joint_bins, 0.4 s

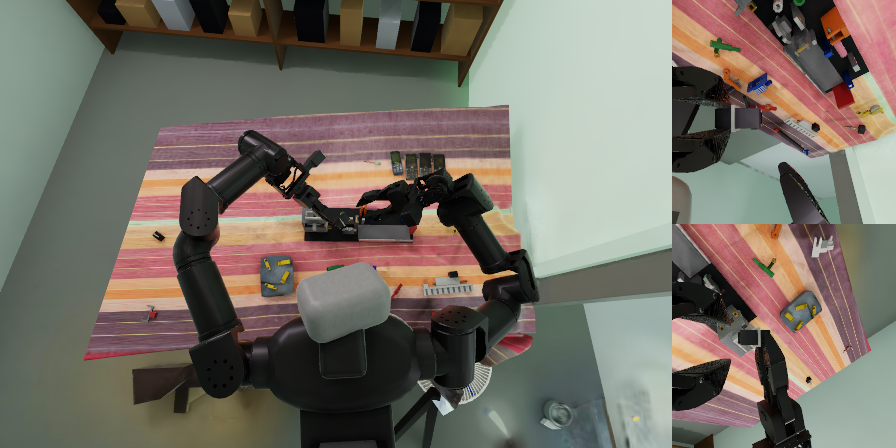R joints -33 -49 24 -112 -7 -13 81, 401 -86 337, 0 76 -65, 62 51 60, 38. L joints -101 23 -109 -67 112 75 -43, 377 -4 286, -48 -64 -60, -43 -43 80, 23. Camera 66 0 1286, 30 0 -96, -5 -100 -2

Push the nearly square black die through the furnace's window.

128 128 128 128 128 128 128 102 122 124 118 131 131 126 120 0
